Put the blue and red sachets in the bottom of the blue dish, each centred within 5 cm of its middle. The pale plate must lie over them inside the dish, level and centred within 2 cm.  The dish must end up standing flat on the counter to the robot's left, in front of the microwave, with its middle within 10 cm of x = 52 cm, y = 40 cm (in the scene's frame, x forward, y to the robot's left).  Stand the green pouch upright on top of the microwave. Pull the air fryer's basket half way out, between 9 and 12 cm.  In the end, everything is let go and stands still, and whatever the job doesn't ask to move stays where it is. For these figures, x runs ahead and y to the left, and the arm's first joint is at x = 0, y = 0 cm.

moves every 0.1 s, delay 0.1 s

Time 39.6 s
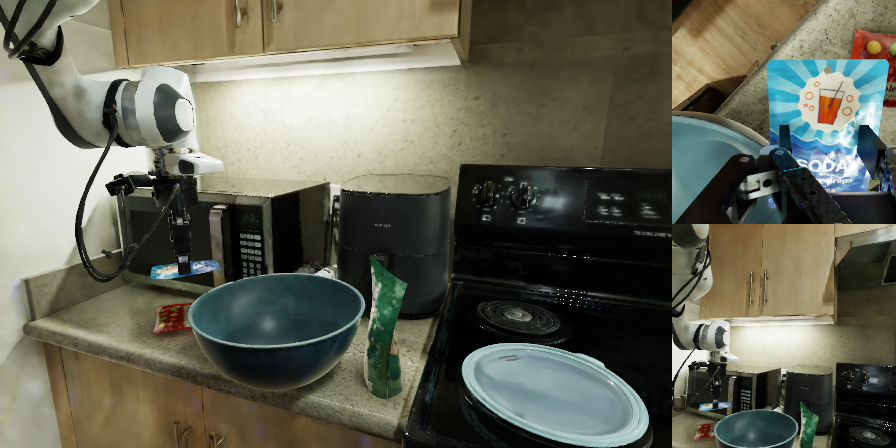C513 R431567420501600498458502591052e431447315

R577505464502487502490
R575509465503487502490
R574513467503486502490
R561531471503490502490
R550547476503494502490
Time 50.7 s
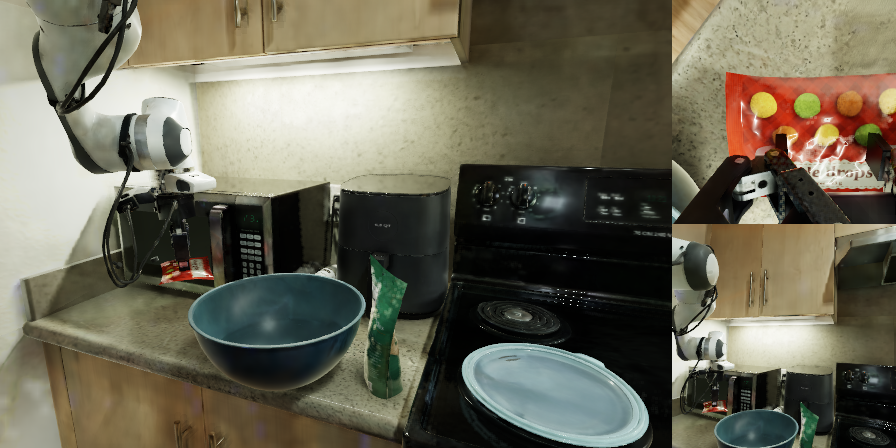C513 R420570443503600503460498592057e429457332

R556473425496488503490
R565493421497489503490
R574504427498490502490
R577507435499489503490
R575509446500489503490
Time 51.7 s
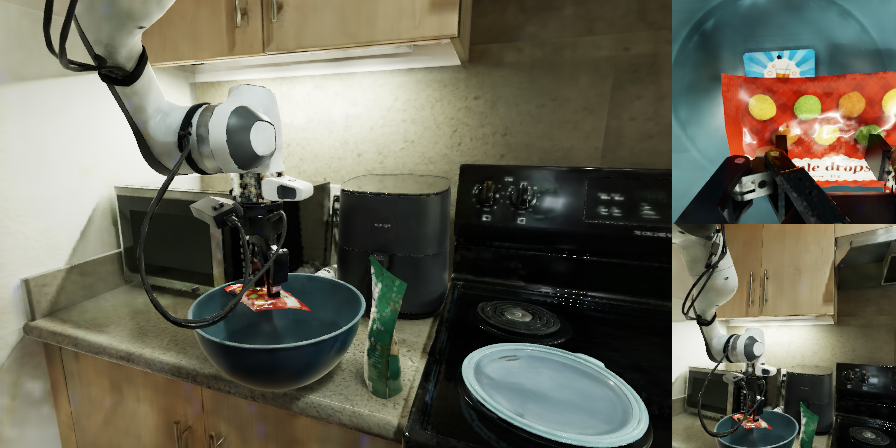C513 R473580405503600499442502581057e439447315

R510557492501496503490
R503550497501497503490
R500537501501497503490
R500526503501498503490
R500512503501498502490
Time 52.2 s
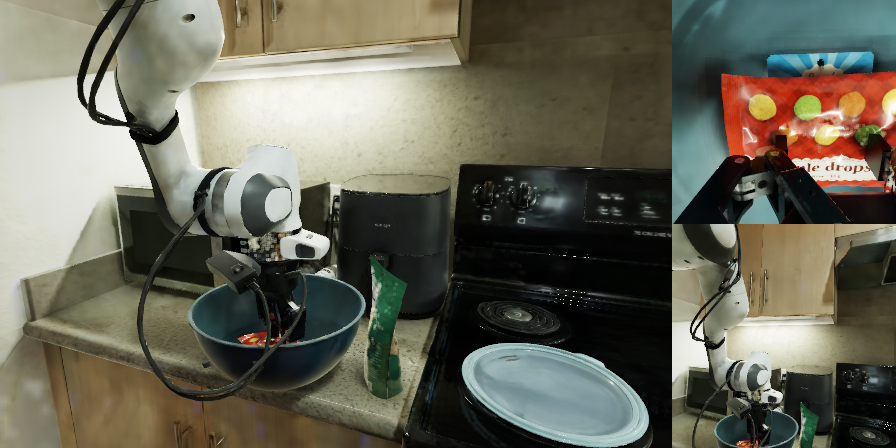C513 R476600402502600499441502580057e444453324

R500503503501498502490
R500502502500498503518
R500502502500498503518
R500502502500498503518
R500501502500498503512
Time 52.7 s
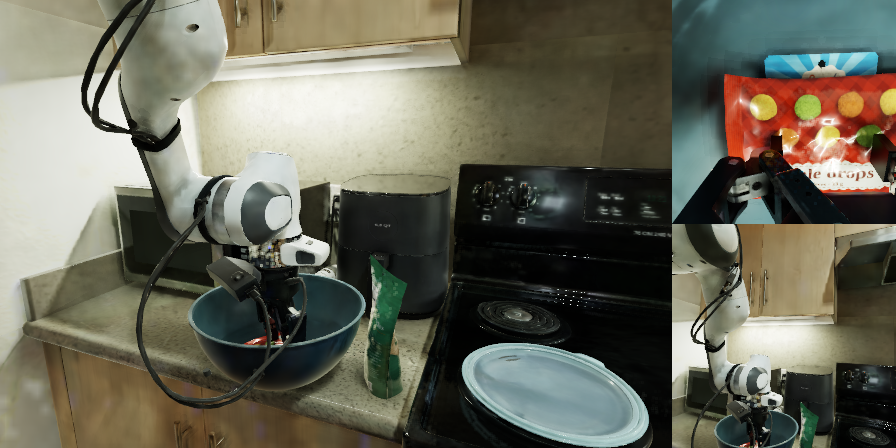C513 R476601402502600499440501580071e444454325

R501498504
R501496504
R499497502
R498498501
R497498500
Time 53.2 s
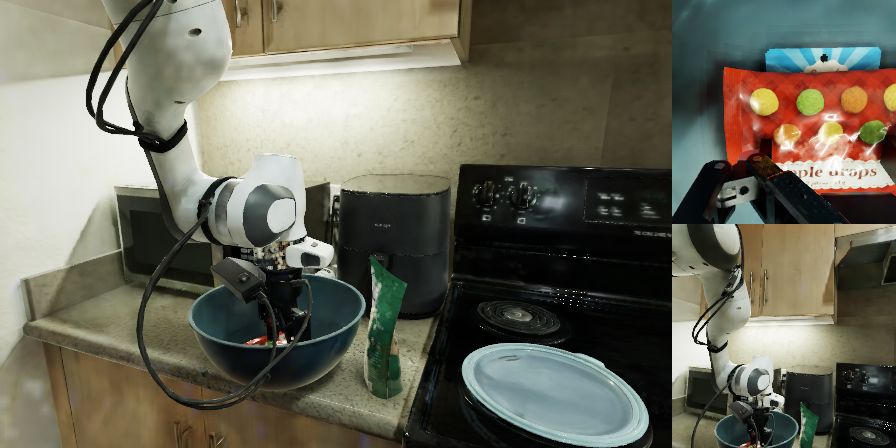C513 R476601403500600501439500579075e445454326

R497499499
R498499498
R499499498
R500499498
hold
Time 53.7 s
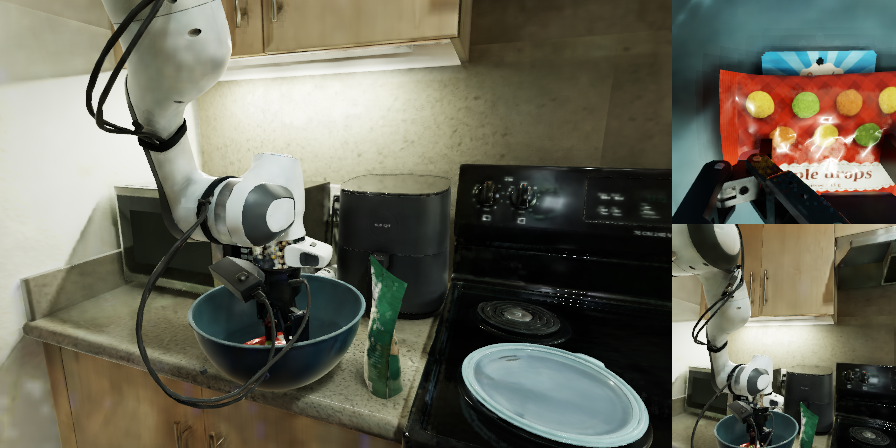C513 R476601403500600500439500579075e445454326

hold
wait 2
R500491500
R500482500
R500461499499500499500
R500442498499500498500
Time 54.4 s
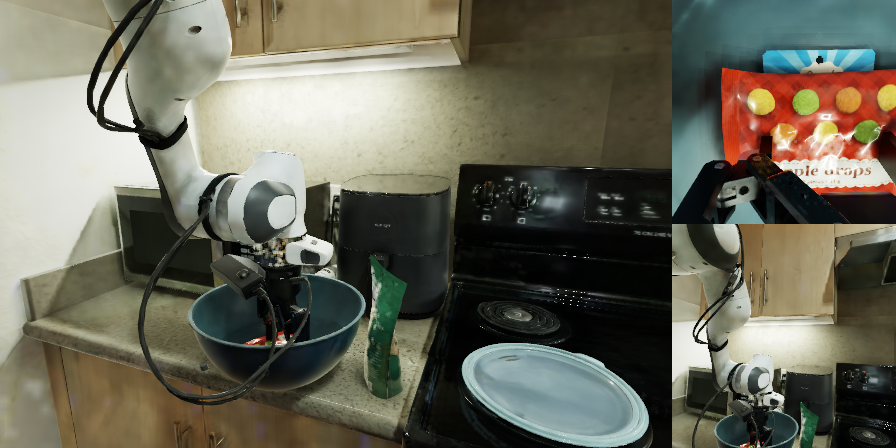C513 R476599403499600499439500579075e444453324

R507424495498501497490
R513413490497501495490
R534420480496501494488
R553432472496502493495
R568447465496502493491
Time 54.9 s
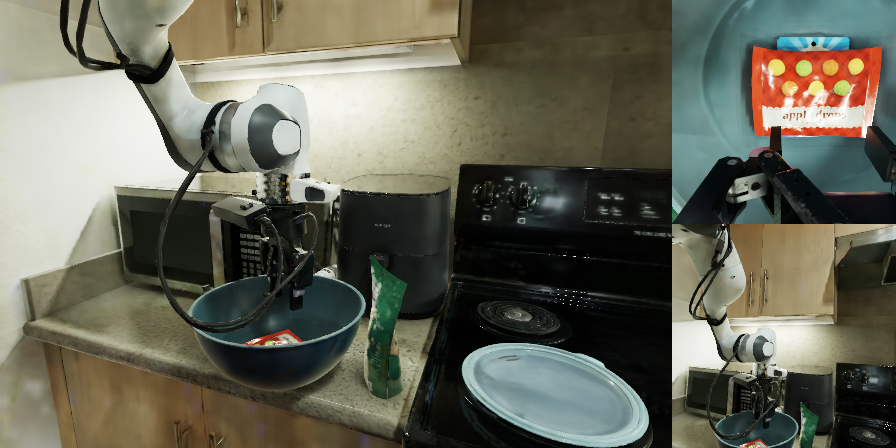C513 R482570401501600496439504579060e440446310

R576457463495501494495
R578462463495500494491
R578464465495499494495
R578468466495499494491
R579472466494499494495
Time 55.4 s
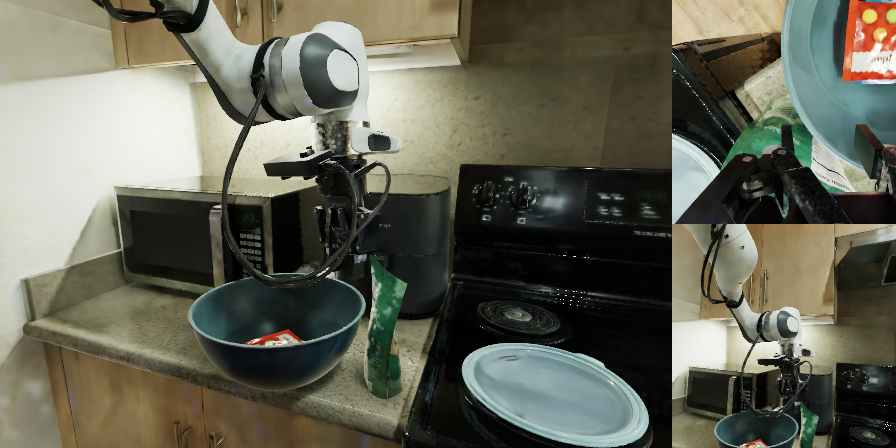C513 R509555387505599491442510581048e442444302

R582481465494499494490
R585489466493499494494
R587502467493499494490
R588511468493499494495
R588522469492499495491
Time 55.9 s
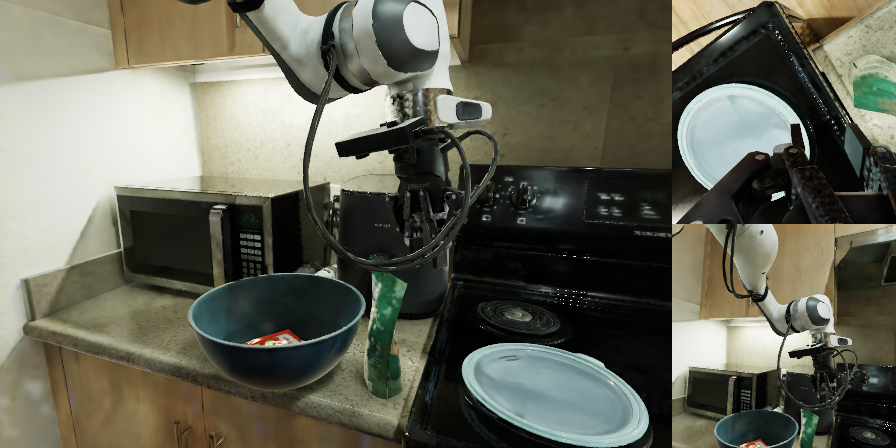C513 R535549373509599487443516581034e447445303

R588528470493499494495
R589532472493499494491
R590534473493498493495
R583532477494498493492
R576529481495498493500
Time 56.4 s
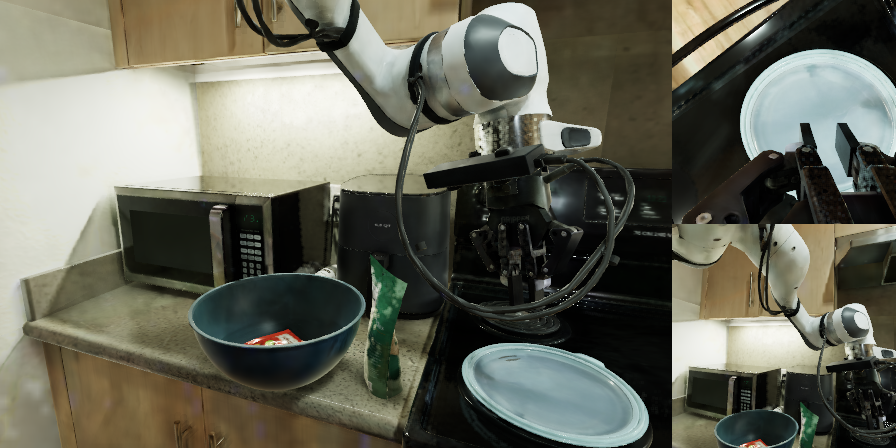C513 R565559358511597479445523580022e461453312

R560521488496498493500
R547515494497498494500
R532508500498497495500
R522504503499497495500
R515501504499498496500
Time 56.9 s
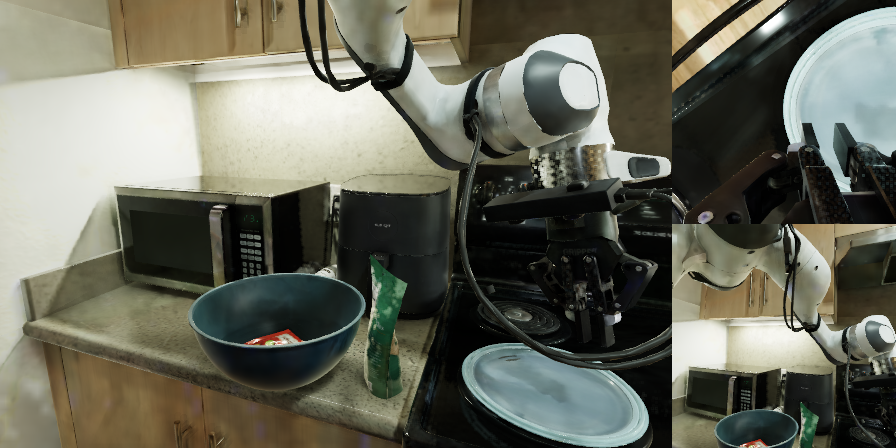C513 R578565353513596476445527579019e469459316

R513501503500498496500
R511501502500498496500
R511502501500498496500
R509502501499498497500
R507502500499499498500
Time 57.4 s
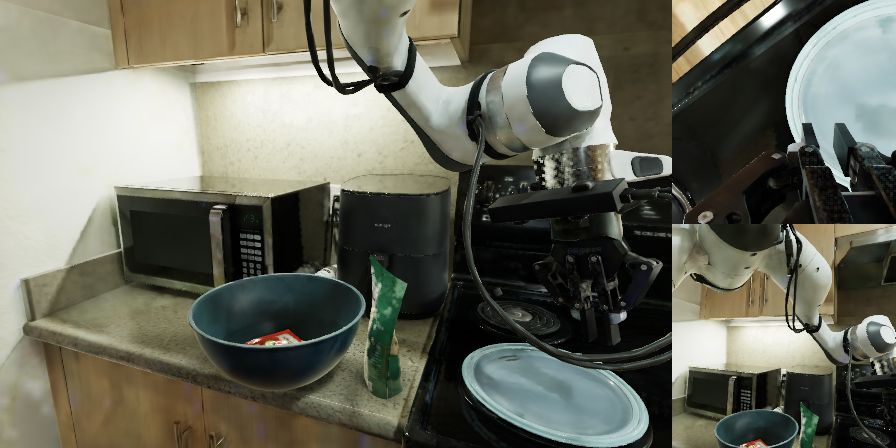C513 R580565354515596477445527579019e470460317

R504501500
R502499501
hold
hold
hold
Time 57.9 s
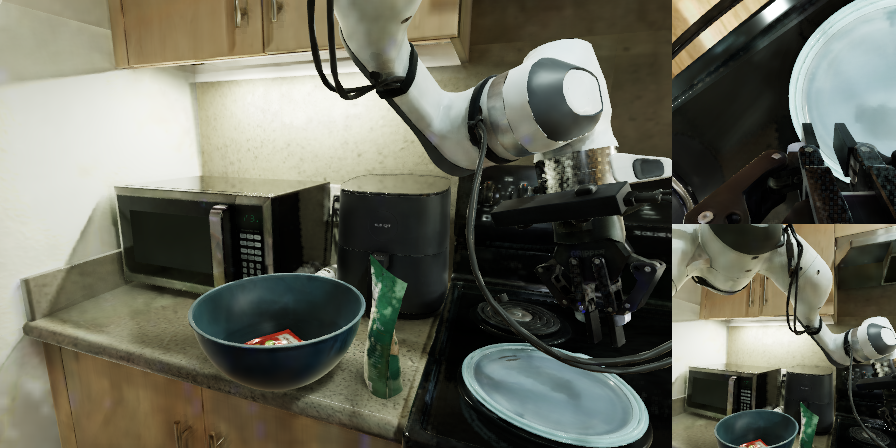C513 R582565354517596476444529578019e470461318

hold
R499500498
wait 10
R501506496
R503511493499500500500
R509524486498500499500
R515536481497500499500
R518542481
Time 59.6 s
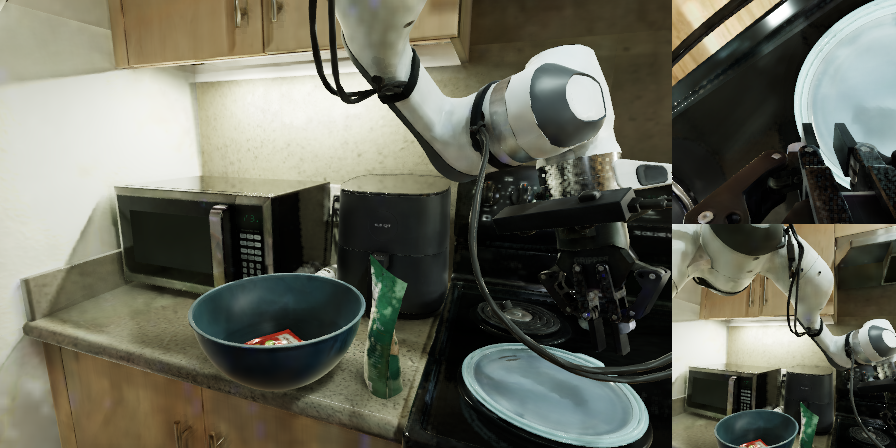C513 R582569350516595474444530577019e472462319

R518544483
R515540489
R512535493
R509528497
R508523500
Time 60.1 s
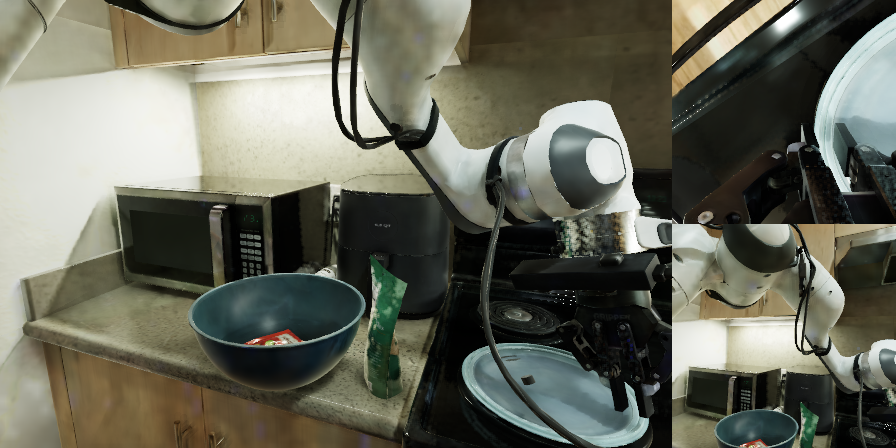C513 R586584344516595472445532577019e477468321

R506514502
R505508503
R505503503
R505501503
R505501503501499499481
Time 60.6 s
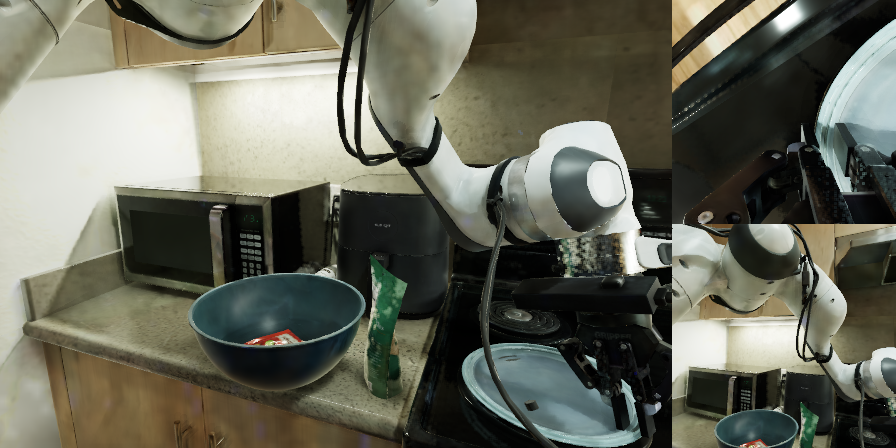C513 R587587344516594472445533577019e478470322

R504501503501499499481
R502502503501499499484
R501502502501500500493
R500502501500500500495
R500502501500500500495
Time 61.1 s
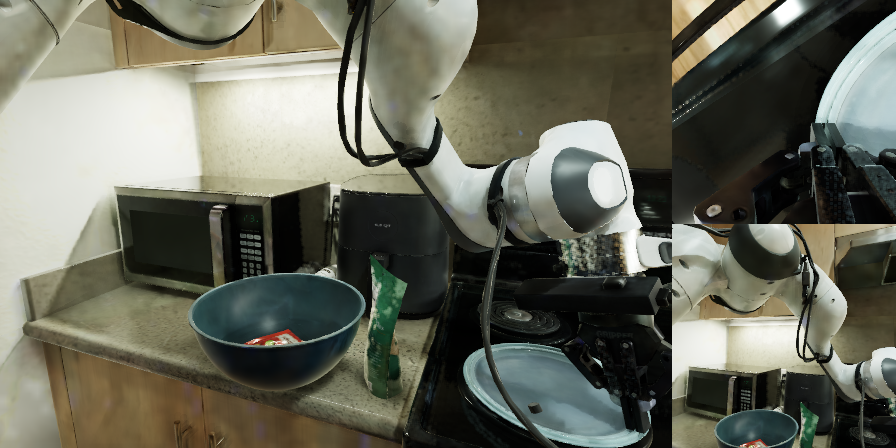C513 R588587345518595473445533577005e478469321

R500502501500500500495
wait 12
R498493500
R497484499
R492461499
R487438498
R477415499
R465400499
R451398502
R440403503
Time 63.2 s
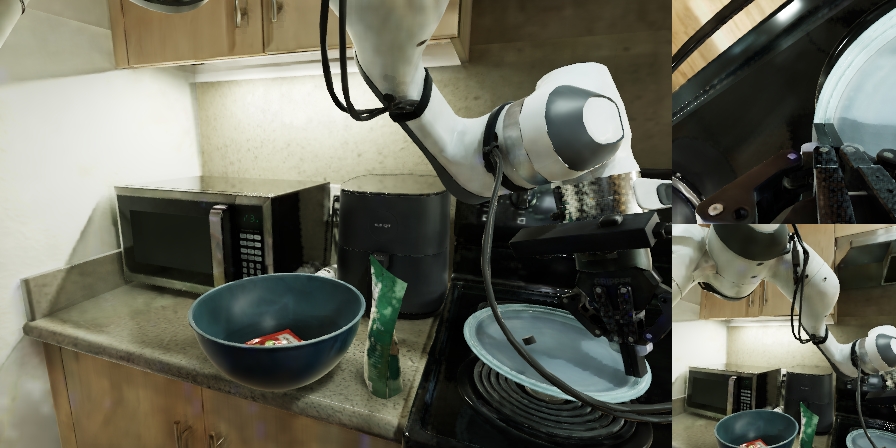C513 R585564349519595475445532578000e470461317

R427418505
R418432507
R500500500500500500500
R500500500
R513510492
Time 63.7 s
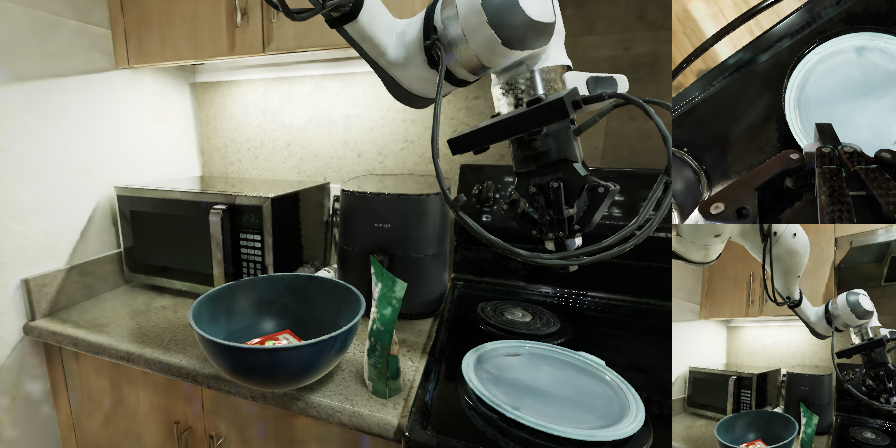C513 R570544356519595476443531577000e458451310

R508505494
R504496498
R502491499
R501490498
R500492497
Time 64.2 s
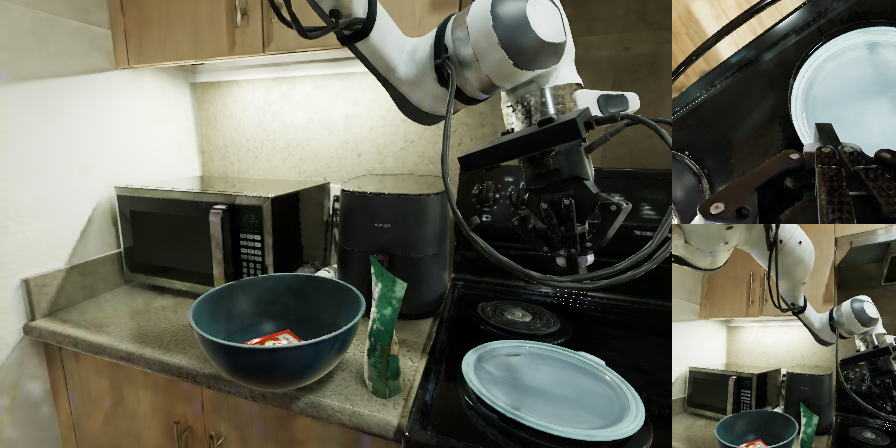C513 R573547355520595475444532577000e460452312

R498495496
R496497496
R495498496
R495499497
R495499498
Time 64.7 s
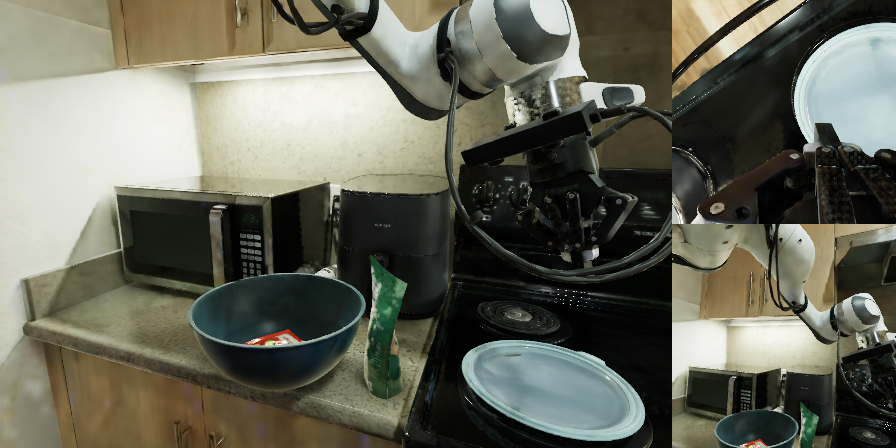C513 R573546355520595475444531577000e460452312

R496500498
R497501499
R498501500
R498502500
R498501500
hold
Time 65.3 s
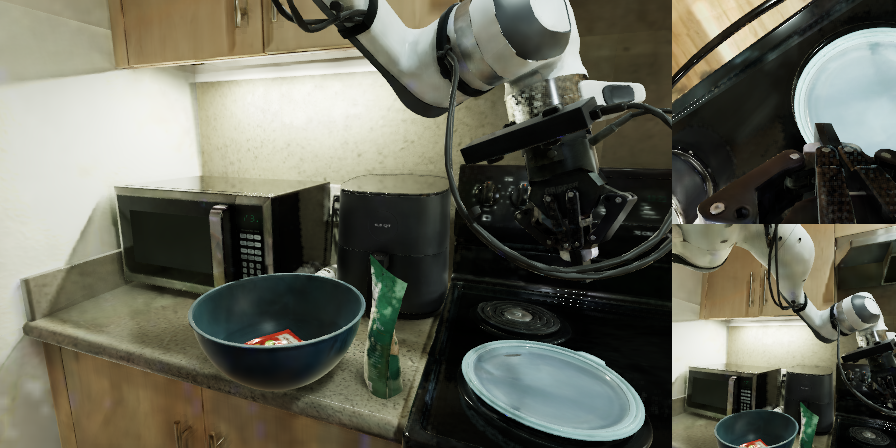C513 R572546354519595475444531577000e460452311

hold
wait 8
R504506500
R507512500
R515525499500500501514
R524538499501501501509
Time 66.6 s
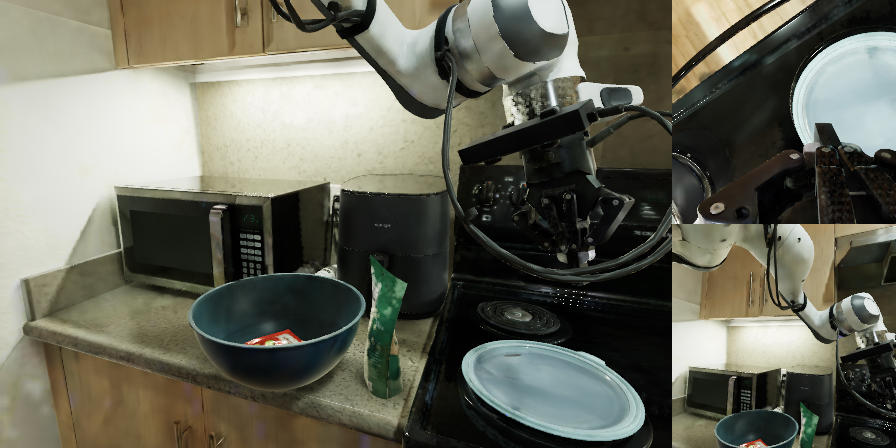C513 R571547354518595475444531577001e460452312

R531546499501501501512
R535549499
R533540501500501500508
R529529504
R523517507
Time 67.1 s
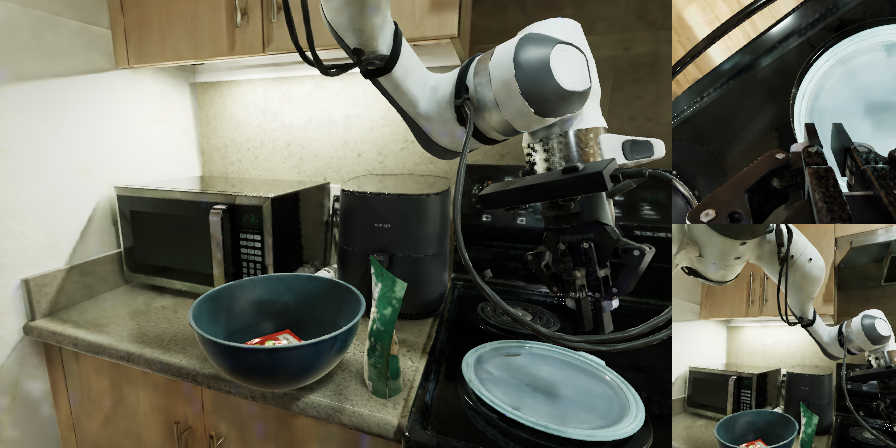C513 R577561352515596475444529578016e466457316

R518508507
R515503507
R513502505
R512503504
R512504504
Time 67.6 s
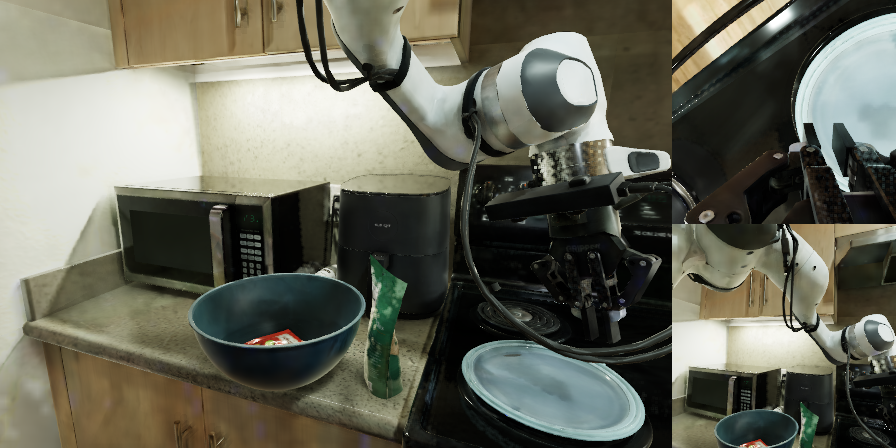C513 R579563353515596475445529578017e469460318

R511504503
R508504503
R505502502
R502501502
hold
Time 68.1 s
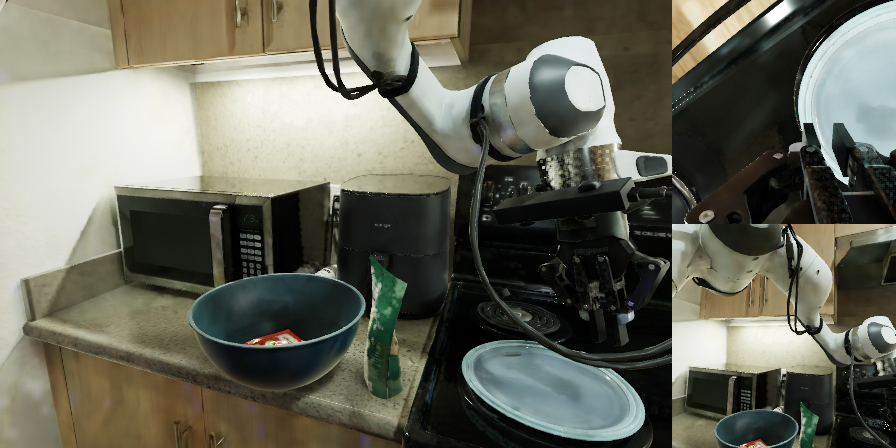C513 R582564353516596475444529578017e470461319

R499498500
R498498499
R498499499
R498499498
R498499498
R498499498
R498499499
R498499499
R498499499
R498499499
R498499499
R498499499
R498499499
R498500499
R498500499
R498501499
hold
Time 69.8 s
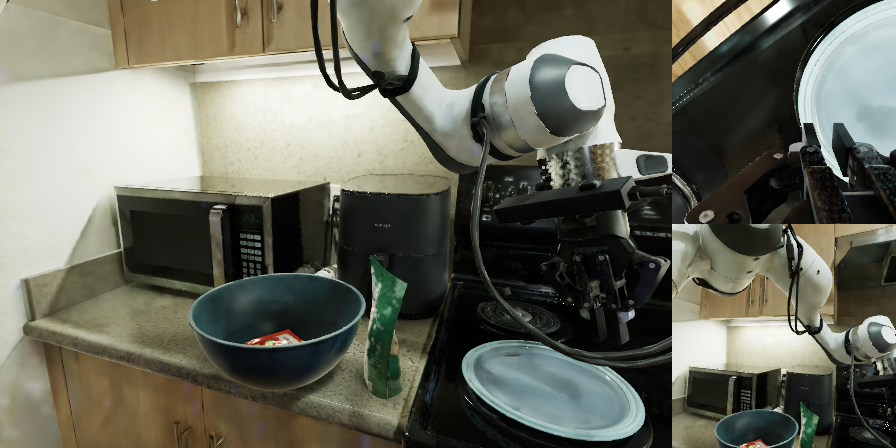C513 R582564353516596475445529578017e470461319

hold
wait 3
R502505498
R504511496
R509526491499500499500
R516539487498500498500
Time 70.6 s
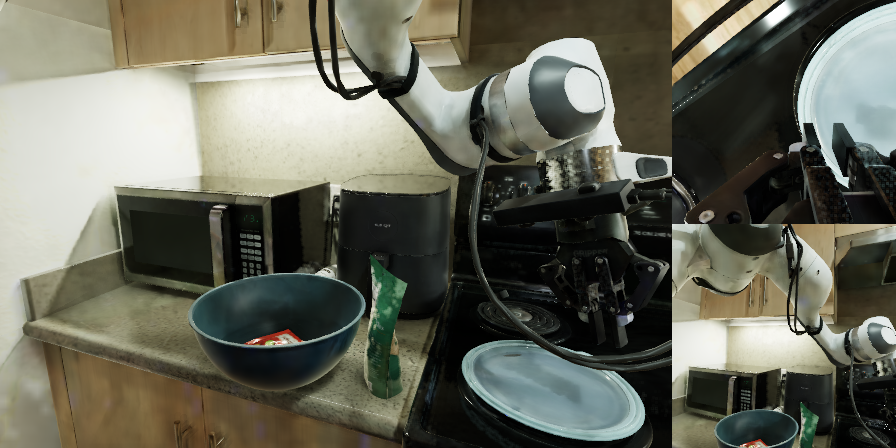C513 R582565353516596475444529578017e471462319

R519546486497500498500
R520548486497499498500
R519544489497499498500
R517539492
R514531495
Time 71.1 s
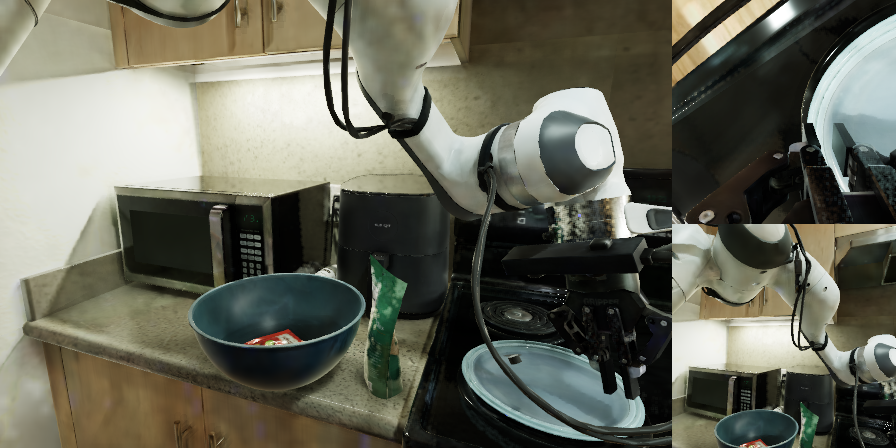C513 R584581347516595473444531577017e475466321

R513525497
R511517499
R510510500
R510506501
R510504501
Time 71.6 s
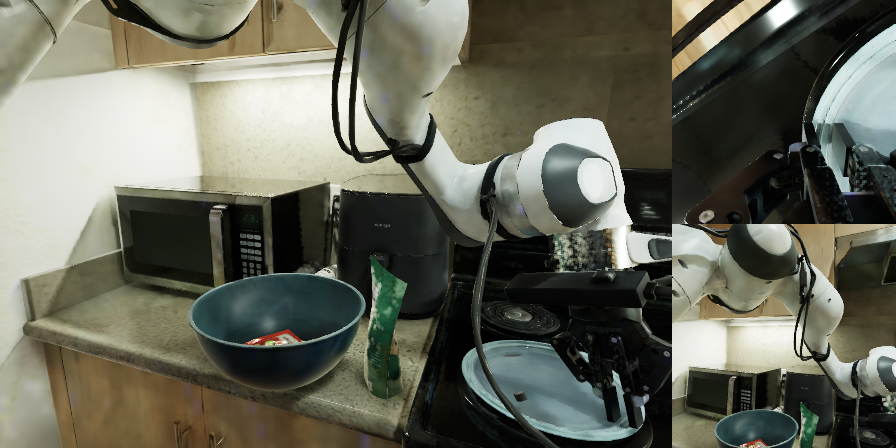C513 R585586346516595473444532577017e477469322

R510504501500500499482
R509504501500500499482
R509504501500500499486
R507504501500500499493
R505504501500500499494
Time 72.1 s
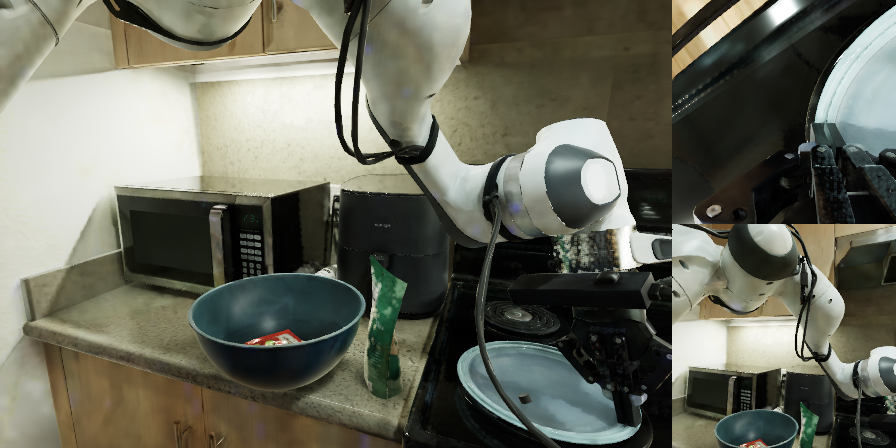C513 R587586346517595473444532577005e478470323

R503504501500500500495
R501504500500500500495
R499504500
R498504500
R498504500
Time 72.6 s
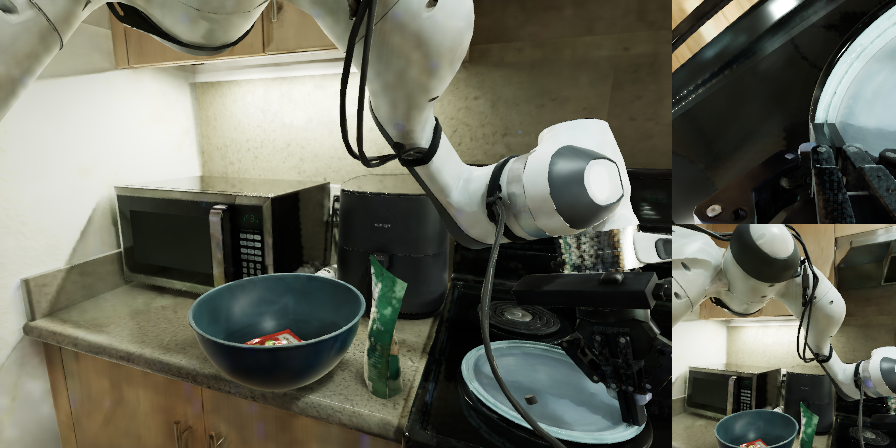C513 R588586347518595473444532577005e478470323

R498504500
R498504500
R498504500
R498504500
R498504500
R498504500
R498504500
R498504500
R498504500
R497496499
R496488498
R495481497
R493474496
R493475496
R492477495
R491482494
R489485494
R489487493
